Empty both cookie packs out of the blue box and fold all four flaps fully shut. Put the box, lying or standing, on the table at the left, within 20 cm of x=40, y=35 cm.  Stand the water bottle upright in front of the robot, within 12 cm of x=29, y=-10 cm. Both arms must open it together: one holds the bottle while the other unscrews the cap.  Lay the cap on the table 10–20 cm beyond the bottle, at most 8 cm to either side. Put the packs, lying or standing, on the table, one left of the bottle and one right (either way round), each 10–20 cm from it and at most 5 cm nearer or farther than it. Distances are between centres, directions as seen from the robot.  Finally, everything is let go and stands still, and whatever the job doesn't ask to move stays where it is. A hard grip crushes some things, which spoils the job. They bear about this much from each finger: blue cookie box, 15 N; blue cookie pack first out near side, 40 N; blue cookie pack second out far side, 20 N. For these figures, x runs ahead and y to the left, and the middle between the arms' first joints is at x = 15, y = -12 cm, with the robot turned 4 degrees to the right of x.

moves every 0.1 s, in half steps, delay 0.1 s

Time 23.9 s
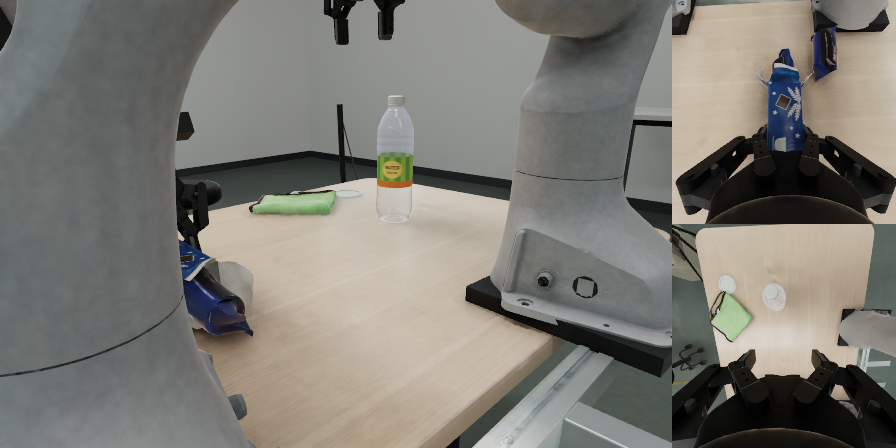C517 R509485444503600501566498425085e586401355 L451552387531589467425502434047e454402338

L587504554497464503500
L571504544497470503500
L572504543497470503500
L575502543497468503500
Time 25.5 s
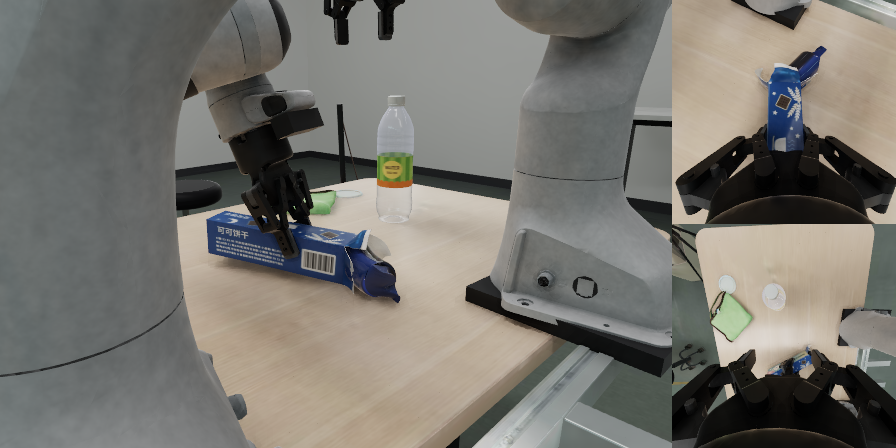C517 R509485444503600501566498425085e586401355 L488552406532594487463500407047e465402341

L529438481523500554500
L523436478523500552500
L511446483518500542500
L498454487517498532500
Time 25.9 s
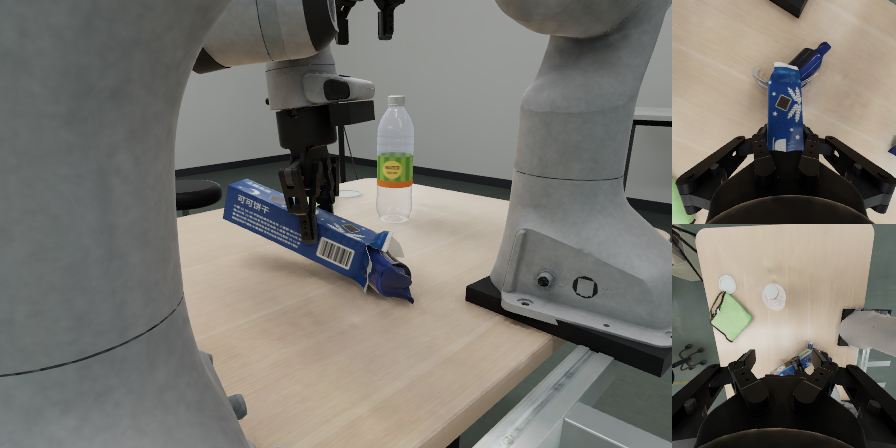C517 R509485444503600501566498425085e586401355 L494546405506600496463498407047e471399333

L470466500512498519500
L449474507507498512500
L431480515506500508500
L426482518504500507500
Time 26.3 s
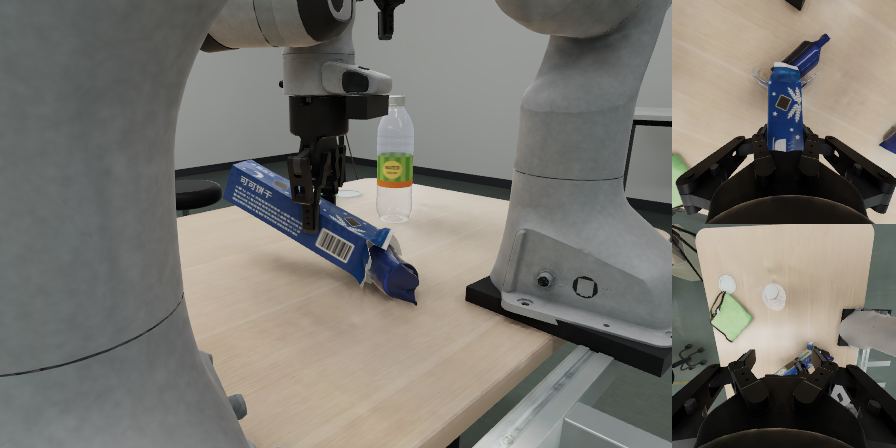C517 R509485444503600501566498425085e586401355 L492544405498600500464499407047e472397329

L440482515504502507500
L448482514504504507500
L458482515504504507500
L462482517504506507500
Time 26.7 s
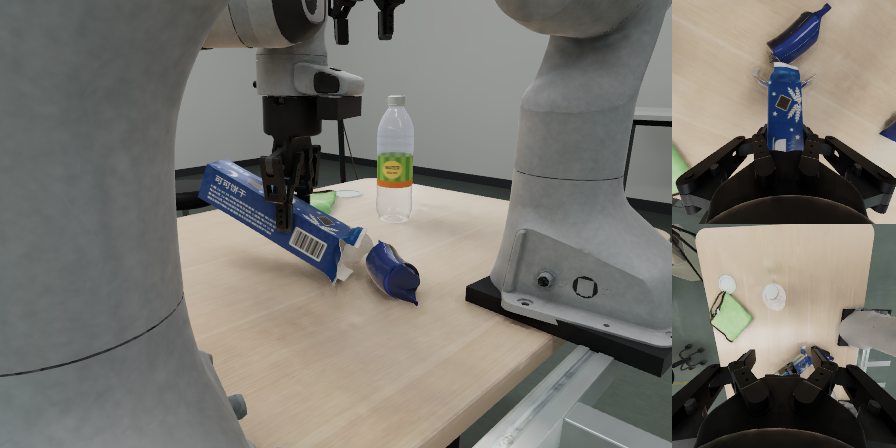C517 R509485444503600501566498425085e586401355 L484544407497600500465499406047e470397330

L464482518506504505500
L471482517504504504500
L474482516504504504500
L474482516503504506500
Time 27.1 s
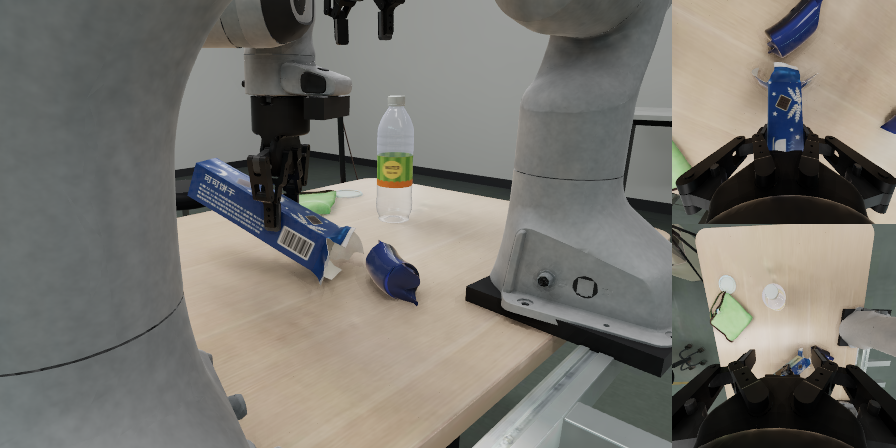C517 R509485444503600501566498425085e586401355 L480544408497600500465499406047e470397330

L474484516503504506500
L474484516503504506500
L474486516503504506500
L478486515503504506500
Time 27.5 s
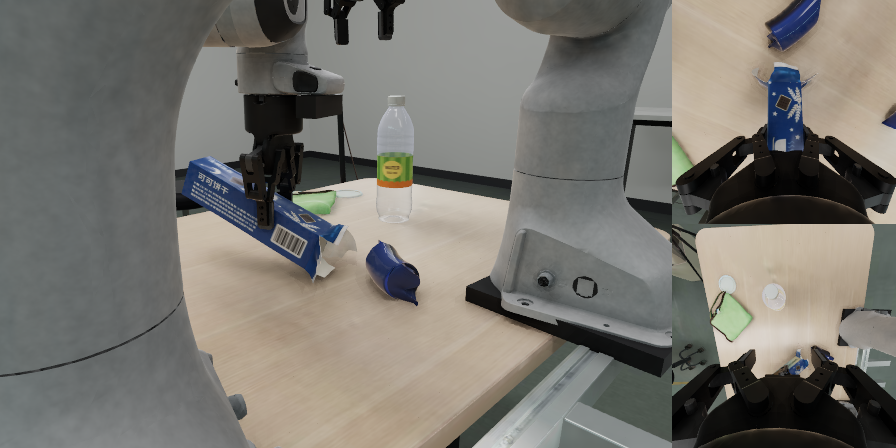C517 R509485444503600501566498425085e586401355 L478543409497600500465499406047e469397330

L482486513503504506500
L486488512503504506500
L490488510502504504500
L492488509
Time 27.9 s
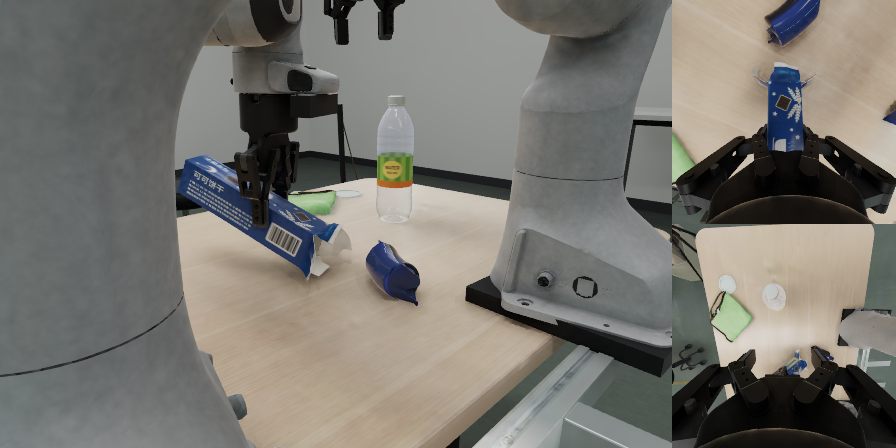C517 R509485444503600501566498425085e586401355 L477543410496600501465500406047e469397330

L493490504
L493490504
L493492504
L493490504
L493490504
L493492504
L493492504
L493492502
L493492502
L493492502
L494492503
R491500492497500503460 L487486499503498497500
R481500485495500506460 L480480495502492489500
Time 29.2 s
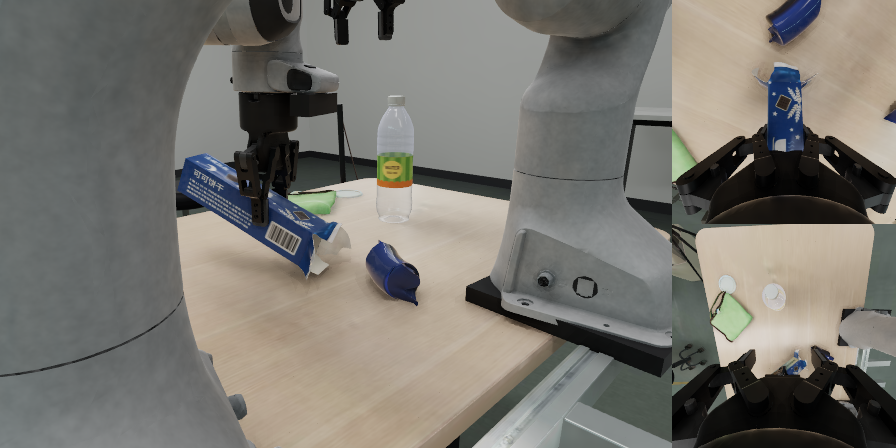C517 R509485444503600501566498425085e586401355 L476542410496600501464500407047e469397330

R464500471489502514460 L471472487505482477500
R449500461485502519460 L465462481507476466500
R436500451481502523460 L461454472510470460500
R429500447480502528460 L459450462510468457500
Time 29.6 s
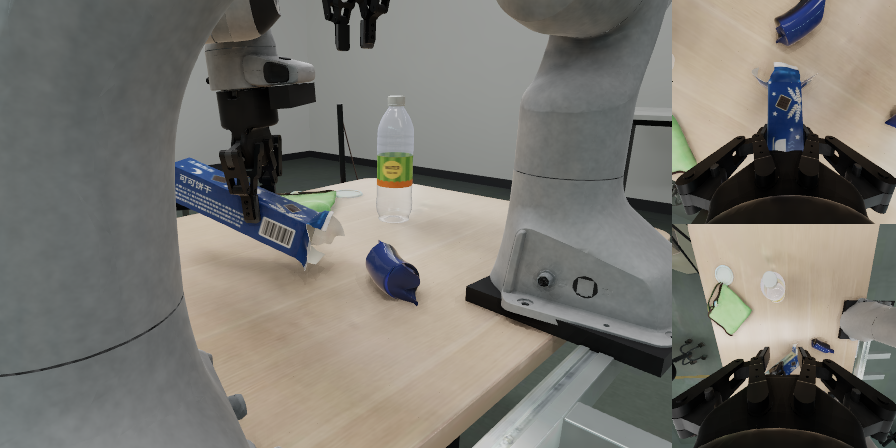C517 R505485440498600496565498424037e587401355 L472541411509600503473505404047e467397328

R423500444478502529470 L462448456510468457500
R422502446477502530485 L466448454508468456500
R422504446477502530500 L472446457508468456500
R423506447477502530500 L473448461507468454500
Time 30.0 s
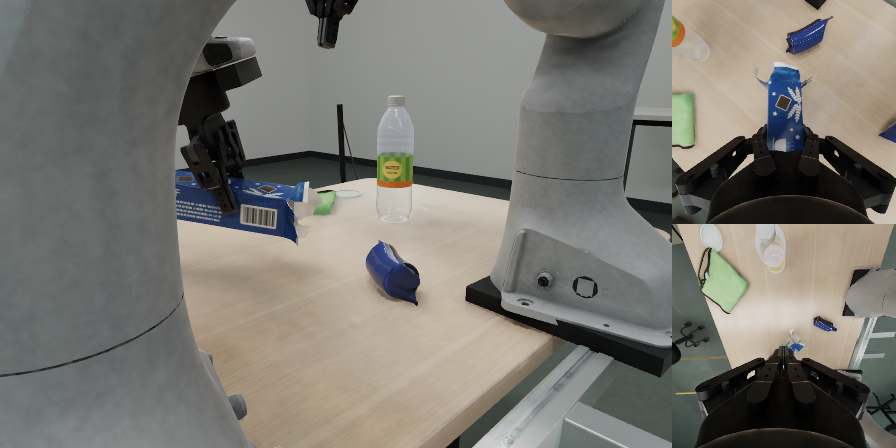C517 R495484431484598485565499424001e589401358 L465536407529595510491513401047e465395321

R423508447477502530500 L475448463508468453500
R422508449477500530500 L475448465510468452500
R422510449475500529499 L475450465510466452500
R422510449475500529499 L475450465510466452500
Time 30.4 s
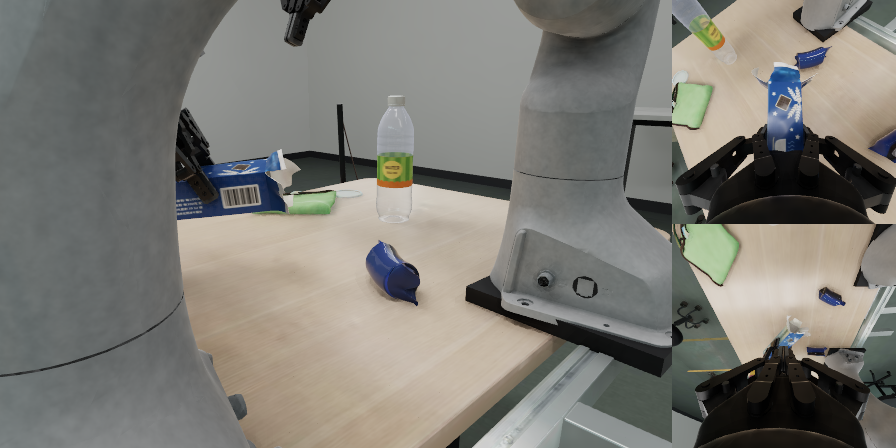C517 R484484422469592475563500423001e591400361 L459530403548586519511515402047e463394315

R423510453477500528499 L476448467511466453500
R426510456478502526499 L478448471511466453500
R435510461481502523499 L478448471511466453500
R442510465484500520499 L478446474513466451500
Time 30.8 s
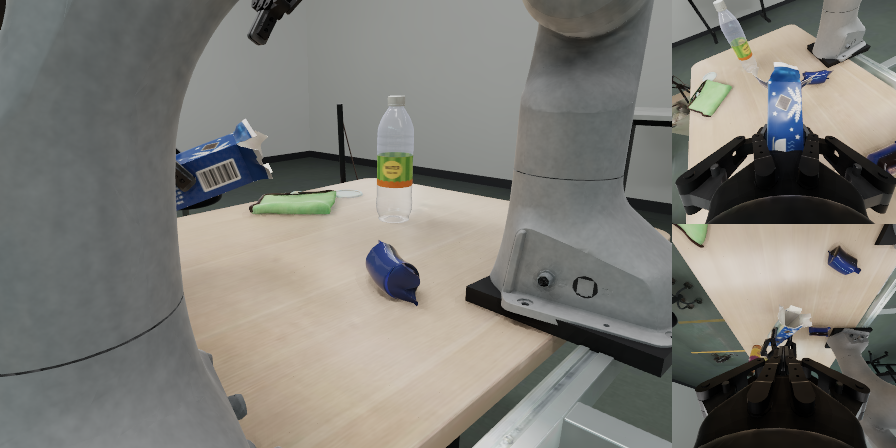C517 R473484414457583465563500422001e592399366 L452525398562572531531514406047e459393312

R451508473488500516499 L479448475511466453500
R460508481489500514499 L479452478511468456500
R469508490493500510499 L488464483509474464500
R474508492493500510499 L491470489508478471500
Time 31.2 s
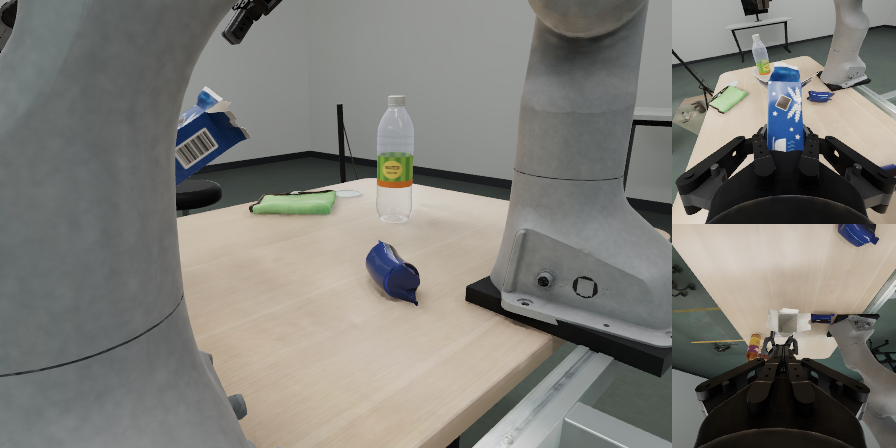C517 R467484409451577460563499422001e591398370 L447519394570556544548509412047e457393310

R476508494495500509499 L496476493508482474500
R477508495495500509499 L498480496505484477500
R479510494496502507499 L498484496505486477500
R479510494496502507499 L496486496504486479500
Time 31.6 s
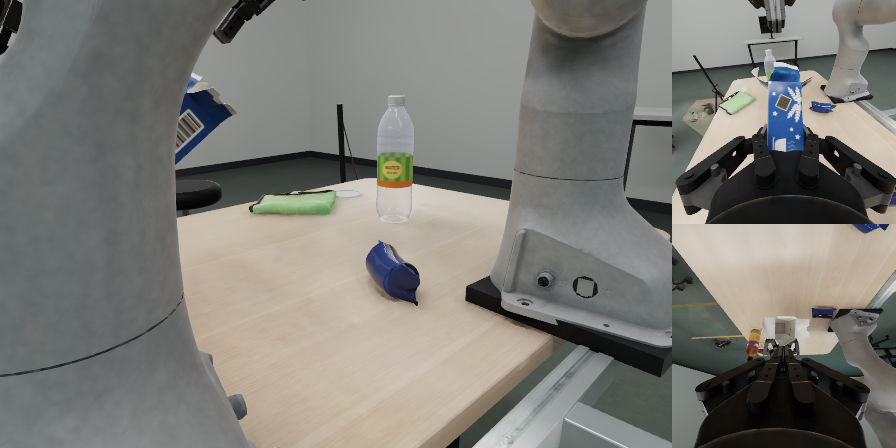C517 R465484407448574458563499422001e591398371 L444515392572547551555505417047e456393309

R481510496497500506499 L500492497502488483500
R483510498497500506499 L500496500501490484500
R483510498497500506499 L501496501501490484500
R483510501497500506499 L503496503501492484500
